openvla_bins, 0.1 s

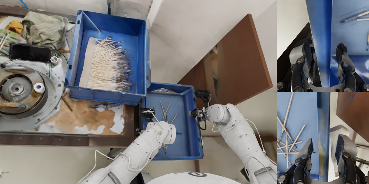R 308 120 1099, -28 8 96, 96 9 27, 47. L 23 217 988, -25 24 94, 97 14 22, 46. Camera 850, 24 -38 -89

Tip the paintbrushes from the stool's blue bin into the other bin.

128 129 130 128 128 128 97 128 129 130 128 128 128 97
